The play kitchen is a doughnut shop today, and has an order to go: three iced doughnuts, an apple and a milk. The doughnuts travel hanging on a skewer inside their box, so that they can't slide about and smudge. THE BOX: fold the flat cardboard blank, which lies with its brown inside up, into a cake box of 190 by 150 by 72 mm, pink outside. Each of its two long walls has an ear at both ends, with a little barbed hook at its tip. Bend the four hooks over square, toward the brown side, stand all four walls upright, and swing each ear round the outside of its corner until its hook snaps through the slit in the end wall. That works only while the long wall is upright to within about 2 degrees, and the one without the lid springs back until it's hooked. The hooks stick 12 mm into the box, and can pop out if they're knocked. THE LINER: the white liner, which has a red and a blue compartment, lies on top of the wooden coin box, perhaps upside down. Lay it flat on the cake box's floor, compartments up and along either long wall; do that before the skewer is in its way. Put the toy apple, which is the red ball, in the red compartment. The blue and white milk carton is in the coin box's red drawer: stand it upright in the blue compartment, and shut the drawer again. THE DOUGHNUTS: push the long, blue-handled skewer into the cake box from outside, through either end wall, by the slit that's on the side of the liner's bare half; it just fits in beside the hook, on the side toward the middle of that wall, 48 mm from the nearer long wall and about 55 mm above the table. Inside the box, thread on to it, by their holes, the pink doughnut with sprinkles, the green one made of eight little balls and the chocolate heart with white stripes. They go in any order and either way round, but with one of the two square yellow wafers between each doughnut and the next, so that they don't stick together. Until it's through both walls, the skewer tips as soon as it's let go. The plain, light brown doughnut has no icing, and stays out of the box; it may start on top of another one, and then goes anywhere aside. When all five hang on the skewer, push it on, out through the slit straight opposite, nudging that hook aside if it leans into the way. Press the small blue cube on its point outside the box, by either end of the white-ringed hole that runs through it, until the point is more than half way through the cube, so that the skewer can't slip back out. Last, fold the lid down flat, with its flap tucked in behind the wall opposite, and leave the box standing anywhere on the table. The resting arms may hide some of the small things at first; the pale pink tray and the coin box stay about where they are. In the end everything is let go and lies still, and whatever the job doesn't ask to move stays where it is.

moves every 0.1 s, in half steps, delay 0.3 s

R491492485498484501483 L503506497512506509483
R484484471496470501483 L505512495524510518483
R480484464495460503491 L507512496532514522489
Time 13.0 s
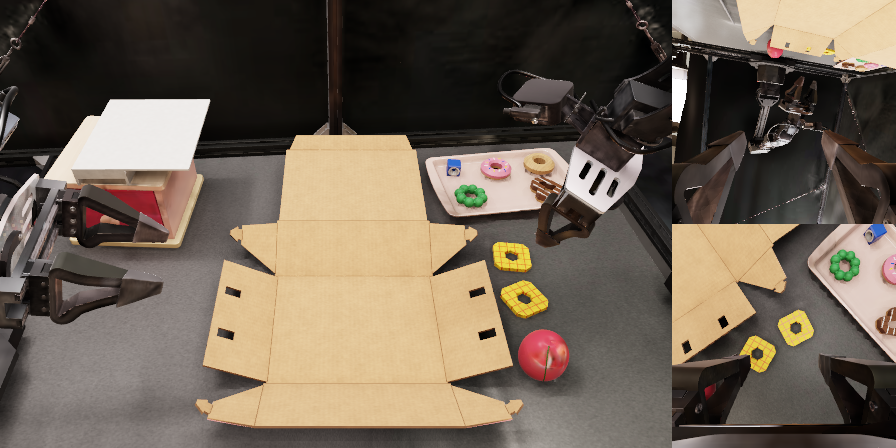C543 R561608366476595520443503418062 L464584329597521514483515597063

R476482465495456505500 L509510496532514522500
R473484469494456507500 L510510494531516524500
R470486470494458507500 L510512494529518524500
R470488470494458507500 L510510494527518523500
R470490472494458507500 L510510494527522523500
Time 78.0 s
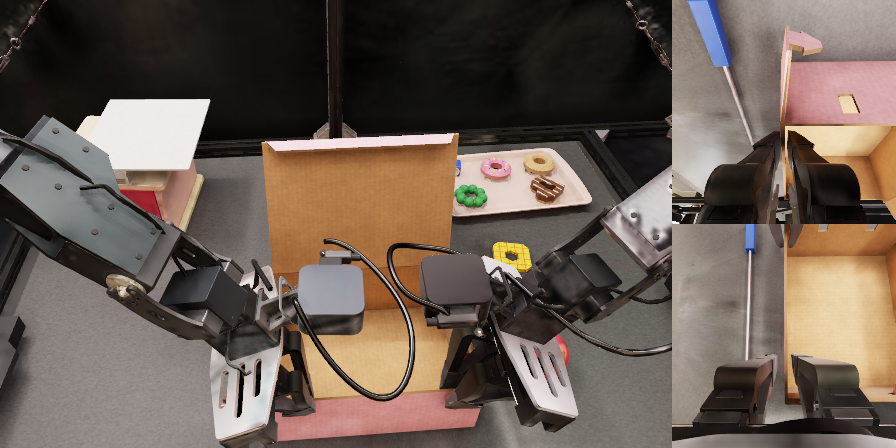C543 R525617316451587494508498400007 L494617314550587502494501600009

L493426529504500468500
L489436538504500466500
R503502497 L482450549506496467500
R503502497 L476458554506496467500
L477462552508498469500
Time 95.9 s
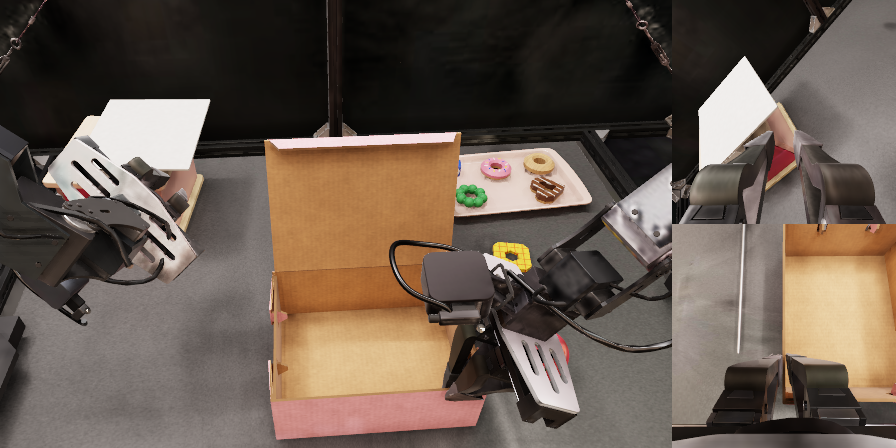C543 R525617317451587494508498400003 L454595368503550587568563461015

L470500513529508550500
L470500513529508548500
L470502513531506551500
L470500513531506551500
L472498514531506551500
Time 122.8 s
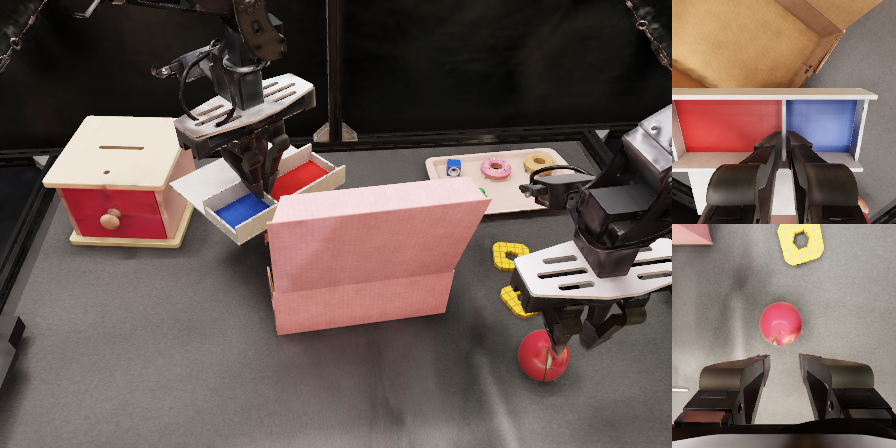C543 R557614328499600500401499484025 L480601369499600500425500434003

L564502473503546497498
L560500476503540497498
L548498481503530497498
L539498485503522497498
L532498487503518497498
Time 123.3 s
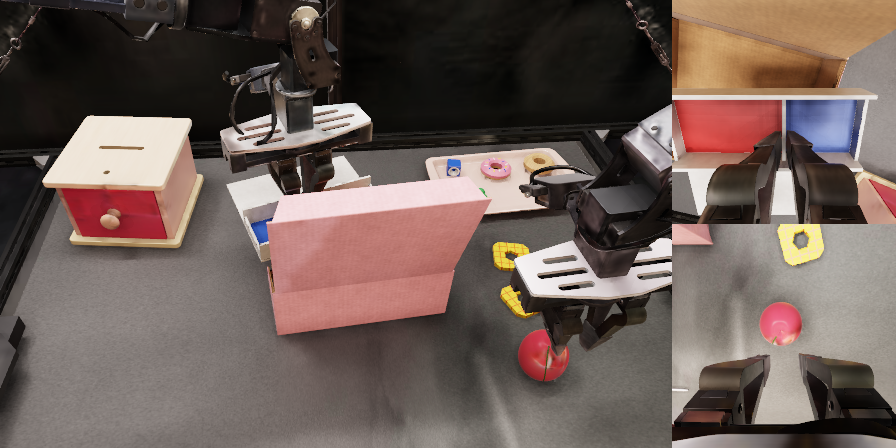C543 R557614328499600500401499484025 L492605364499600500407499463003

L531496489503514495498
L529496491503512495498
L529494493501512494498
L527494490501512494498
L527492490503510495498
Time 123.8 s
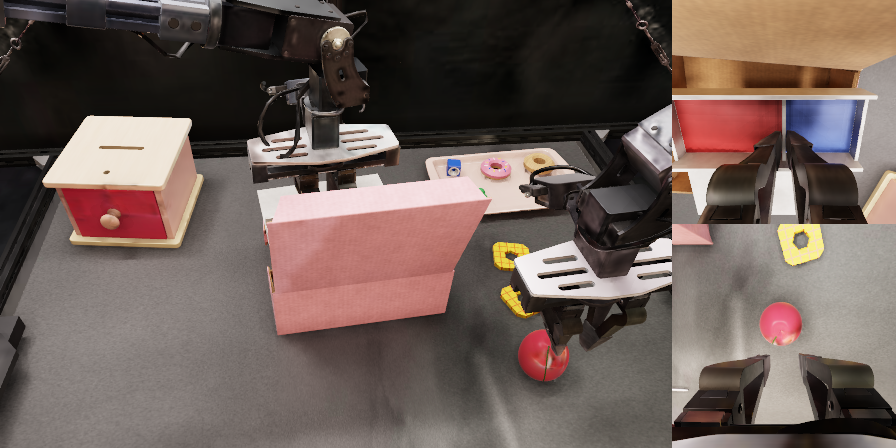C543 R557614328499600500401499484025 L497607361499600500403499477003

L527492490503510495498
L523488491503508495498
L518486494503506495498
L516484496503504495498
L515484498503502495498
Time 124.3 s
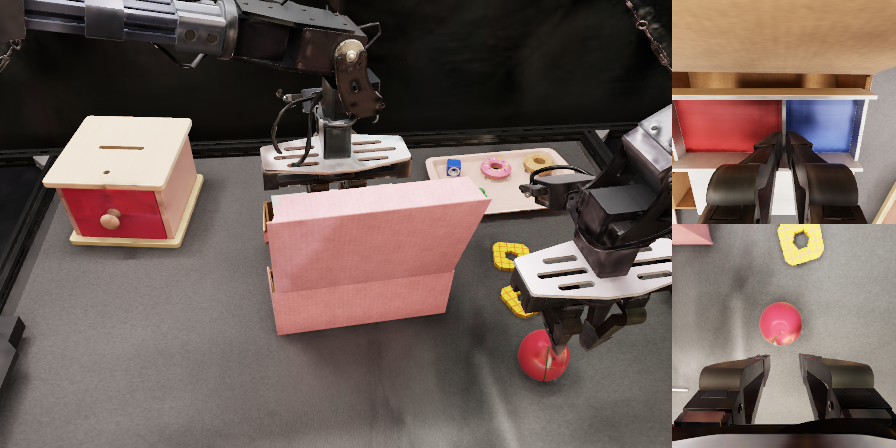C543 R557614328499600500401499484025 L500609360499600500402499483003

L516484496503502495498
L513484497
L509486496
L506488499
L504490501
L502494500
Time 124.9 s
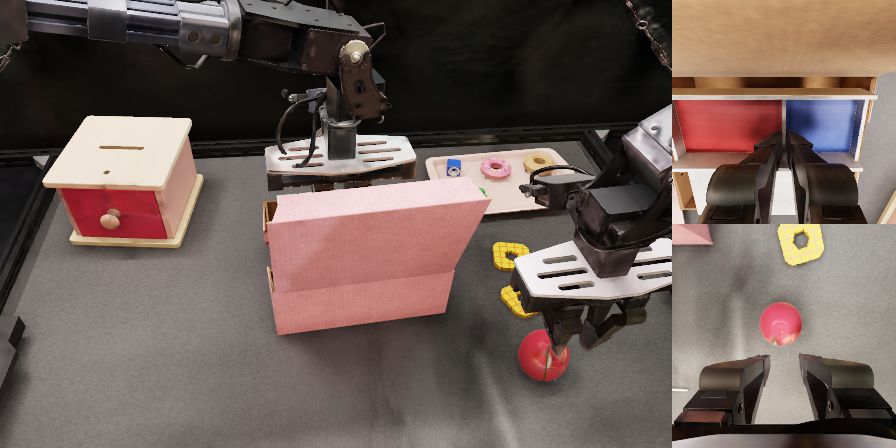C543 R557614328499600500401499484025 L501609359500600501401500484003

L502494500
L500494500
L500494502
L500494502
L500494500
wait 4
